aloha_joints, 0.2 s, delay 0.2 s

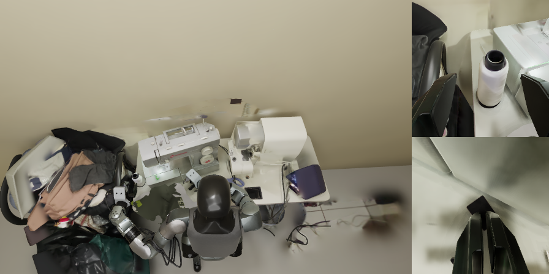R joints -58 -1 48 5 71 65 -44, 234 105 14, 37 42 -83, 73 -68 -1, 4. L joints 27 41 63 -3 -42 23 -53, 172 411 139, 94 -4 -33, -3 -100 2, 60. Camera -132 46 1182, 49 0 -87, 3 -100 2
[0.464, 0.711, 1.094, -0.045, -0.740, 0.408, -0.921, 0.73, -1.013, -0.015, 0.843, 0.081, 1.238, 1.138, -0.770, 0.04]

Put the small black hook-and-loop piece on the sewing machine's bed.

[0.464, 0.711, 1.094, -0.045, -0.740, 0.408, -0.921, 0.74, -1.019, -0.014, 0.868, 0.108, 1.205, 1.104, -0.734, 0.04]
